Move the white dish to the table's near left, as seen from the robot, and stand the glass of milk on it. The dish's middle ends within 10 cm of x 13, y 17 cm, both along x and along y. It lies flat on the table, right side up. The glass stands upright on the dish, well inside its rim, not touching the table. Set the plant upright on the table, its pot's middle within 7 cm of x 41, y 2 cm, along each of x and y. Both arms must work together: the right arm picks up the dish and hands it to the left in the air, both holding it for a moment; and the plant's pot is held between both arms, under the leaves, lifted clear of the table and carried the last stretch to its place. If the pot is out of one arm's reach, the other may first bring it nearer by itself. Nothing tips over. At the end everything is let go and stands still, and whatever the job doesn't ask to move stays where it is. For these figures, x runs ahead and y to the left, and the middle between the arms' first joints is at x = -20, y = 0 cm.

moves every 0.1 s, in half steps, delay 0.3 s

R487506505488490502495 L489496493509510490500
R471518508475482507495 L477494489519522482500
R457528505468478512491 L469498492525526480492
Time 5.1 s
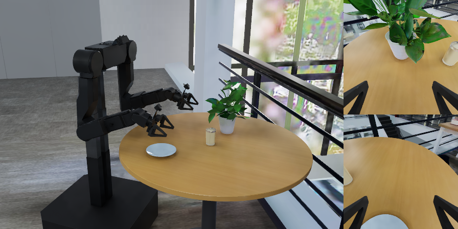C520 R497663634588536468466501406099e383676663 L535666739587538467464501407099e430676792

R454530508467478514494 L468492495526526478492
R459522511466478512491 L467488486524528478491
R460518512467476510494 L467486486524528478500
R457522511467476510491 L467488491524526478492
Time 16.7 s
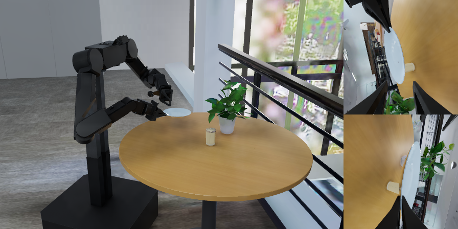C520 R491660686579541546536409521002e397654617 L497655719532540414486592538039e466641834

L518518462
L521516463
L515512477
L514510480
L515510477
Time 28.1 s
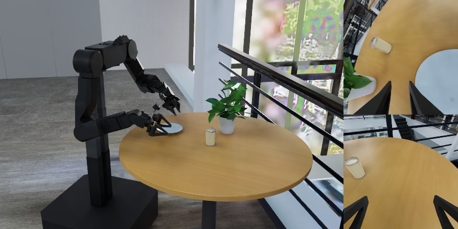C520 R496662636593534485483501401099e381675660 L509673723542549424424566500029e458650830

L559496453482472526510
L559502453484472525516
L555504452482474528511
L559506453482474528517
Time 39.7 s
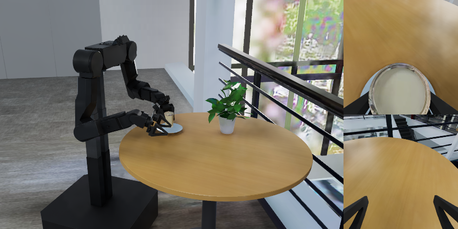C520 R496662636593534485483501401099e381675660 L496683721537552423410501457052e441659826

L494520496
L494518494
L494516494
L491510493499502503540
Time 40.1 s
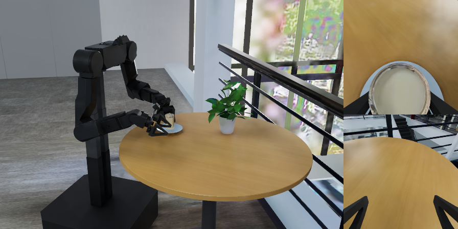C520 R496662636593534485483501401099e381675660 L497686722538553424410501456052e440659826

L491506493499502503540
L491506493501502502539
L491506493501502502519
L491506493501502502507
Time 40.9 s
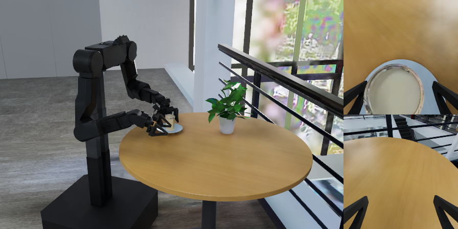C520 R496662636593534485483501401099e381675660 L497688722537553424410501457100e440659826

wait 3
L488494526
L476484551
L469480562
L492470571499500496500
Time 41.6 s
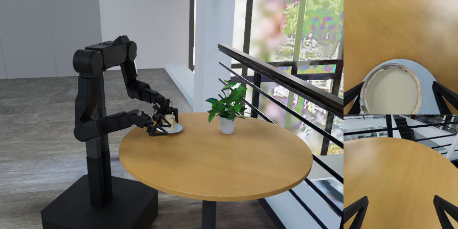C520 R496662636593534485483501401099e381675660 L496688722537553424410501457100e440658827

L506464570494498494500
L509474559498498494500
L525482551496496495500
L545478543488494491500
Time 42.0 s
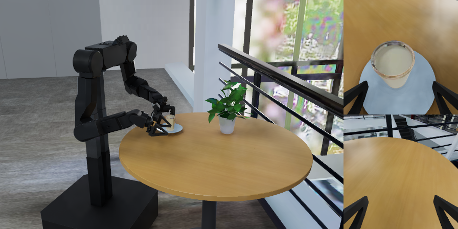C520 R496662636593534485483501401099e381675660 L492686732537552423410499457100e436652835

L563488562492492490500
L544504552499492496500
L547506549499492496500
L552498545492492495500
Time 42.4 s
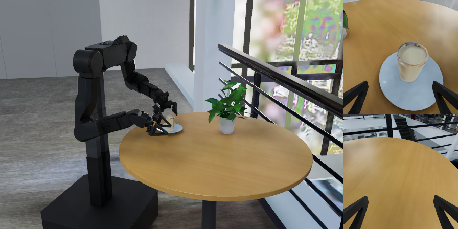C520 R496662636593534485483501401099e381675660 L497682740541544420411500455100e435646841

L572500559495490491500
L582500551495490491500
L589498540490488491500
L581498530491490493500
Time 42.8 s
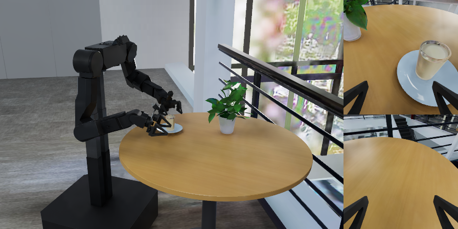C520 R496662636593534485483501401099e381675660 L505683748545538419413500451100e436643843

L580504520494490494500
L582502509491490493500
L578502499489490493500
L570512487490492495500
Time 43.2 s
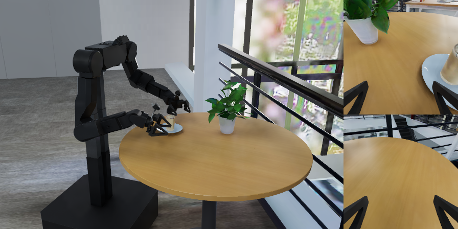C520 R496662636593534485483501401099e381675660 L519683754551531420415502447100e442643842

L570518481490492495500
L575514479490492495500
L574514475490492495500
L574516475492492496500
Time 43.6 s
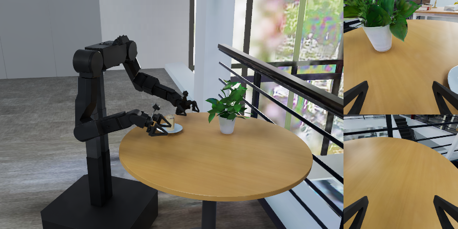C520 R496662636593534485483501401099e381675660 L534683753557523421418503442100e449648836

L569516473490492497500
L548510480493496498500
L539512486496496499500
L538510488495496498500
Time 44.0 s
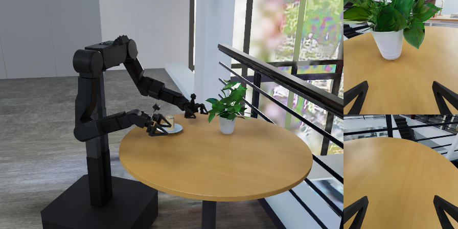C520 R496662636593534485483501401099e381675660 L547685748561515422421502438100e458653827

L539506484495496498500
L531504485
L524504489496498499500
L520504491e511508477
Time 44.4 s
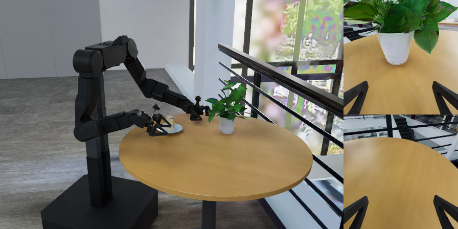C520 R496662636593534485483501401099e381675660 L555687746563511423423502436100e464654821

L517504489
L518498491496496499500
L525492497497494497500
L522492496495496498500
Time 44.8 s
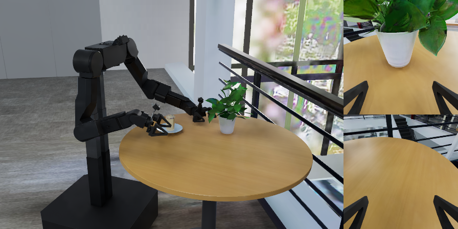C520 R496662636593534485483501401099e381675660 L559689743563510423423501437100e467655817

L515494495
L512496498
L506496498
L506494498
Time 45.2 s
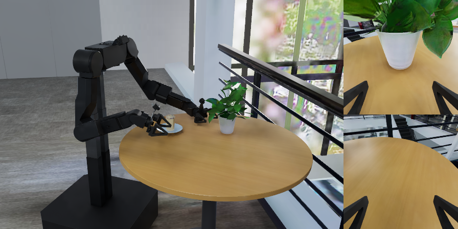C520 R496662636593534485483501401099e381675660 L561689742564508424424501435100e468656814

L505492496
L505492496
L503494497
L503496501
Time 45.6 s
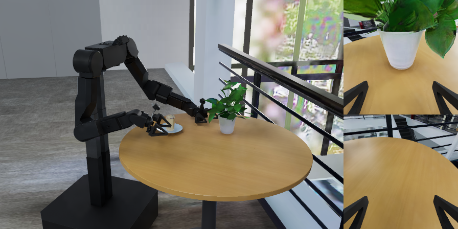C520 R496662636593534485483501401099e381675660 L562689742565508424424500435100e469656814

hold
hold
hold
hold
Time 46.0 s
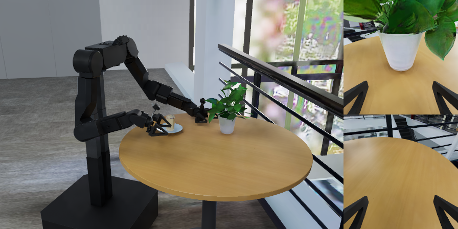C520 R496662636593534485483501401099e381675660 L562688742565508424424500435100e470656813

L519502476
L538504452
L534500454
L529506451
L533520456
L526520465
L526506461
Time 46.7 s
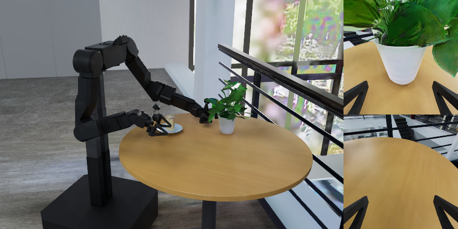C520 R496662636593534485483501401099e381675660 L569686735565505424424500435100e476655806

L524510472
L519518476
L516508473
L513510478
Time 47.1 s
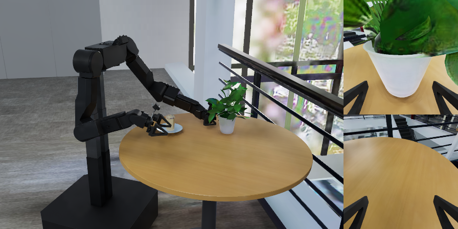C520 R496662636593534485483501401099e381675660 L575688728565506425424500434100e482654799

L512510481
L508508482
L505508490
L503508490
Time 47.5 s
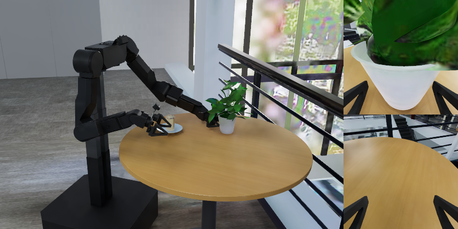C520 R496662636593534485483501401099e381675660 L579688724566506425425500434100e486652794

L505508490
L507506485
L505506485
L503506490
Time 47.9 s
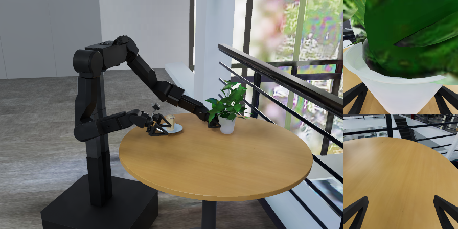C520 R496662636593534485483501401099e381675660 L580688722566506425425500434100e488651791

L500508494
L499508496503502501473
L499504496502502499473
L500504500504500499481
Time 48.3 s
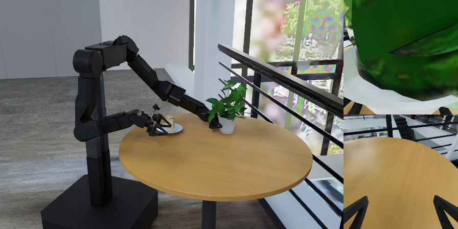C520 R496662636593534485483501401099e381675660 L582688720566506425425500434100e490650789

L499504498502500499481
L499502498502500499481
L497504499
hold
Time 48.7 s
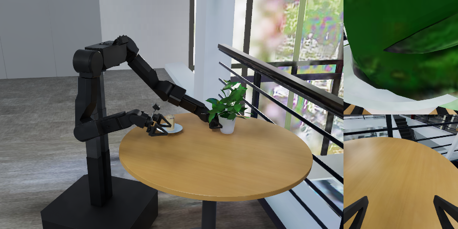C520 R496662636593534485483501401099e381675660 L582689720565506425424500435093e491649788

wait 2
R515508524499490498500 L497486499
R533514550501478496500 L498470501
R537520555502476499500 L497460503
R539522554502476499500 L489458506494508496490
R539520556501474497500 L489452517494512496490
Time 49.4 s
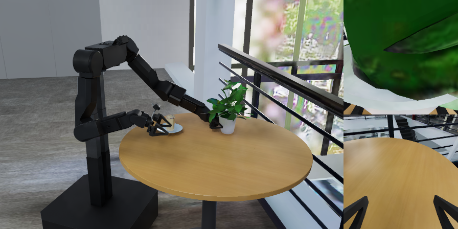C520 R497662638594533488487500401099e382675660 L582688718565509425424501435093e490649789

R536522551502476499500 L496452523495510493490
R536522551502478499500 L487452522495516491490
R537524555501476497500 L475456513495524491490
R536522553502476499500 L477460513495522491490
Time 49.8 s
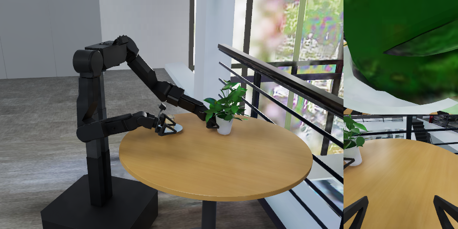C520 R505665650595530505505502400099e386675658 L576688717560512421420499440093e488651791

R536524551501476502500 L478466516495520493490
R538522552499474498500 L474462516495524493490
R535522549502476499500 L481464518497522492490
R535526549503478501500 L485462518495520493490
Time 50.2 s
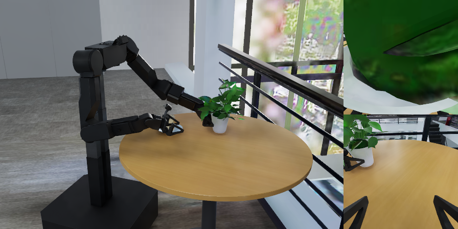C520 R512668661594528520521502402099e392675655 L569687718547511412412498453093e488649796

R536528553502476499500 L488458513493520492490
R536526551500476500500 L493466515495516493490
R536526551500476500500 L501482521499508496490
R538526558502476499500 L508488521498504494490
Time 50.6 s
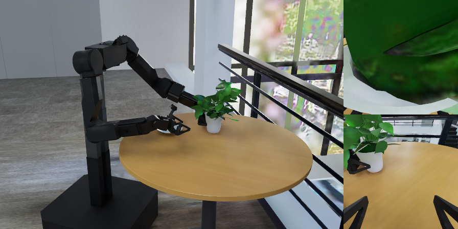C520 R519670671590525536537502407099e400673652 L560687719530510405405498469093e489647799

R536528553501478502500 L512488517496502495490
R537526555501478502500 L517490513
R536524559500476500500 L521490511497498497490
R536524557500478500500 L517494507
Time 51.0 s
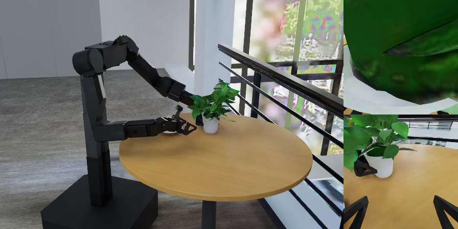C520 R526674681583523551552501415099e411671649 L556688720522510403403499477093e491645800

R522520537501486502500 L516494509
R515520529501490502500 L513494506
R513518529501488502500 L511496502
R518514532499488503500 L510496503
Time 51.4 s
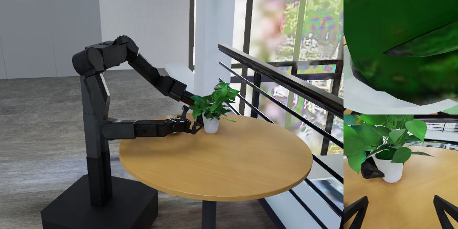C520 R533676691575521563564500423099e422667647 L558689721522509403402500478093e493643799

R517506528500490500500 L509498501
R511508524500492500500 L507498502
R508514521498494501500 L507500502
R508512521500494500500 L507500502
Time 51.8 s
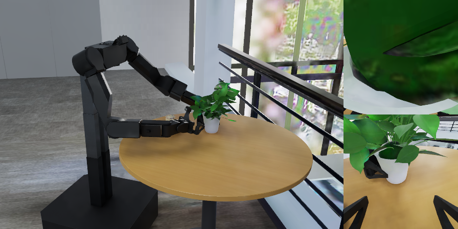C520 R535678695570521568570500428099e427665647 L558689722522508403402500478093e493643798

R508506523500492500500 L507502502
R510508522500492500500 L507502502
R508506516 L504502501
R502506512 L504502501
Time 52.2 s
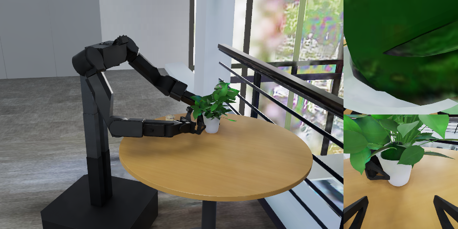C520 R537679698568520571572500431099e431663647 L559689722522508403402500478093e494642798

R499506509 L504502501
R499504509 L503502503
R499504509 L503502503
R497504510
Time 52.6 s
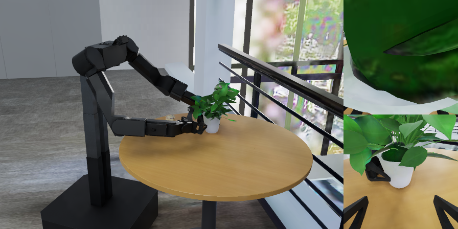C520 R538679699566520572574500432099e434662647 L559689722522507403403500478093e494642798

R498502507
R499502504
hold
hold
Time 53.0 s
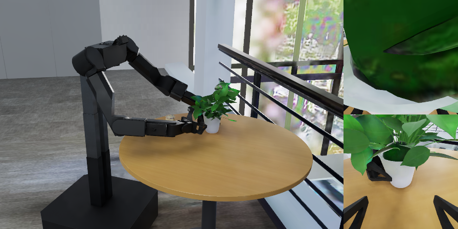C520 R538680700566520573574500433099e434662648 L559689722523507403403500477093e494642797

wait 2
R521502522
R541504543
R537498544
R533496539
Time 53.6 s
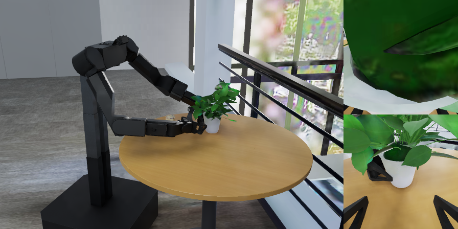C520 R538680701566520573574500433099e435661648 L559689722523507403403500477093e494642797

R534506528
R532512523
R528502530
R522502524
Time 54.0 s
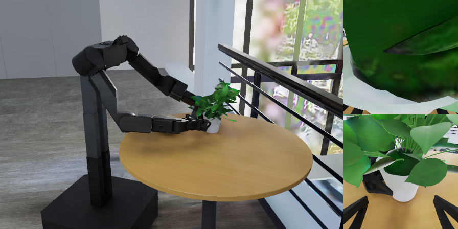C520 R545680709565519573575499434099e442659653 L559689722523507403403500477093e494642797

R519504517
R516504514e523480500
R509502507e517484494
R506500504
